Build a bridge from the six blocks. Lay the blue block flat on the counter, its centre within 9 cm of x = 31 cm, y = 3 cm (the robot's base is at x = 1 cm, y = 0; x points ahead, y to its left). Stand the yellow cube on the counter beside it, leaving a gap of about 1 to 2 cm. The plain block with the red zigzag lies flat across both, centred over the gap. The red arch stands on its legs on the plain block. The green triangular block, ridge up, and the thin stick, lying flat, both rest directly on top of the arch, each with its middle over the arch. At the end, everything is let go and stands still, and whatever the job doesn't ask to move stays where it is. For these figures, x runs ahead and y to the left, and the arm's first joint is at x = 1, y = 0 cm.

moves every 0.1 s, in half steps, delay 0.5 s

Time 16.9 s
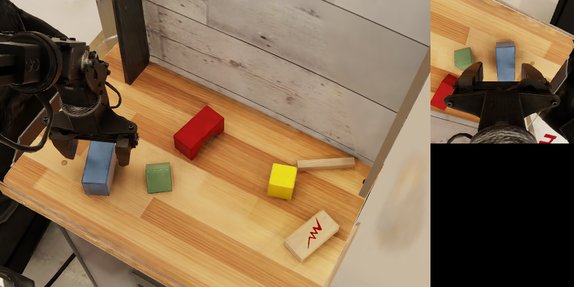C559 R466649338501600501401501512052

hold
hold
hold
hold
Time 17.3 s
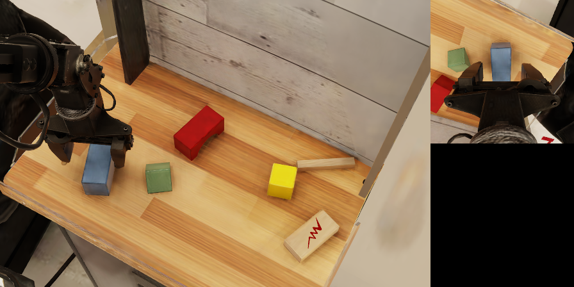C559 R465650338501600501401501510052

R505524493498498502500
R508544485496496501500
R506544489
R501536492496504499500
R499520496498504500470
R499510494498502502470
R501504494498500500482
R499504494498502500493
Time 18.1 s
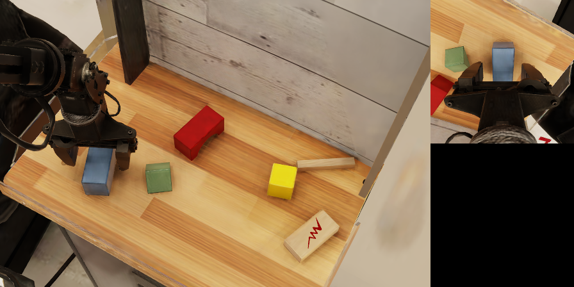C559 R466656339501600501400501508052

R499504494498502500493
R501504496500500500493
R508474501
R516446504502500500490
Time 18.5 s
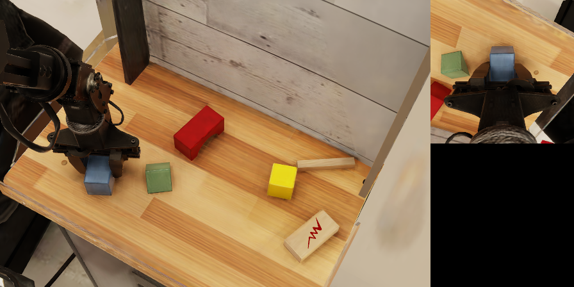C559 R466658339501600500400501508029

R541446498504506499490
R562456491506512499504
R565466486502514498500
R569484484500516498490
R573498485500516500490
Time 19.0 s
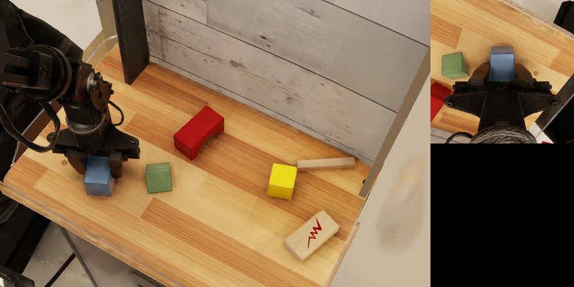C559 R467654337500600499400500509029

R578506479498520500504
R549506483498514500500
R545508485498512502490
R550508487500510500490
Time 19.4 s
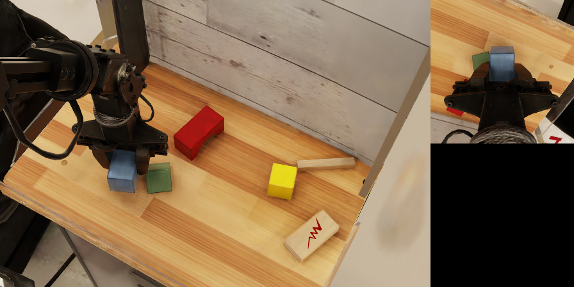C559 R477649335500600501401500516029

R553510486500514498504
R546508489502512498500
R531506495502506500490
R523512495
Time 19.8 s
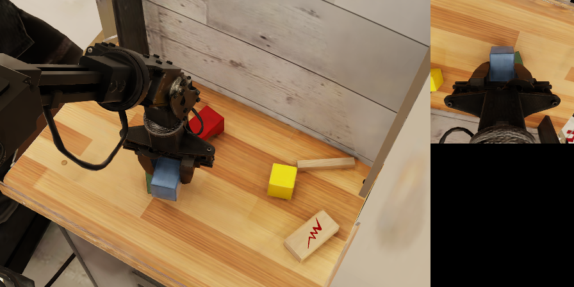C559 R490650333501600501403501525029

R515516496500504500504
R513516496
R510514498500504498490
R510512498
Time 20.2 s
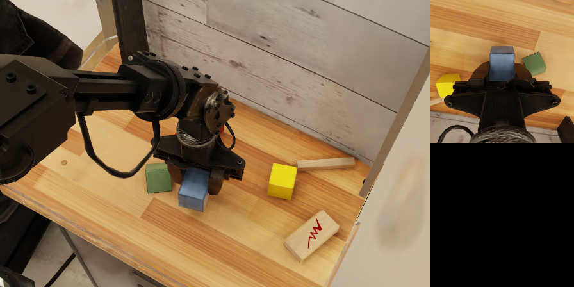C559 R497652330501600501405501530029

R509512497500504500504
R505508497
R498502500500504500490
hold
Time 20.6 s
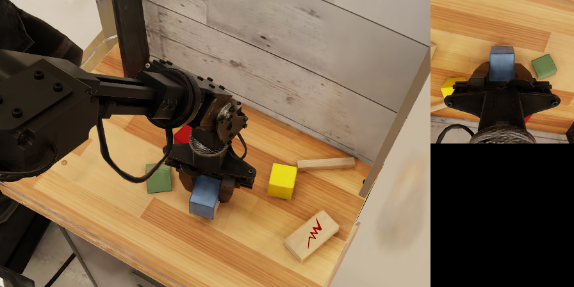C559 R498654329501600500405501531029

R500498502500502500504
hold
R500498500500502500490
R497506504500504500490
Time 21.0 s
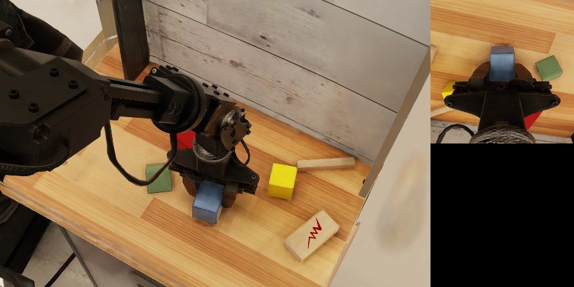C559 R499656329501600500405501532029

R497512508500506500504
R497512506
R497510504500500500490
R499504504500500498514
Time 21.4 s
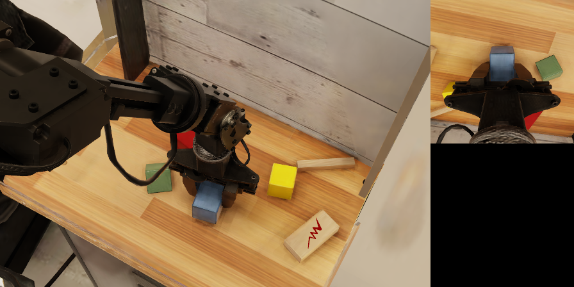C559 R499656329501600500406501534029

R499502504500500500511
R499500504502500500508
hold
hold
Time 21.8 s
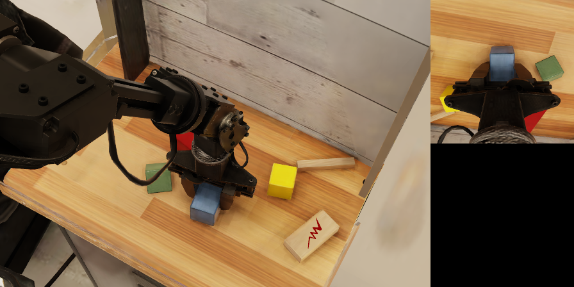C559 R498658329500600499406501535029

hold
R503472505
R505444507502500498500
R533444509502494498508
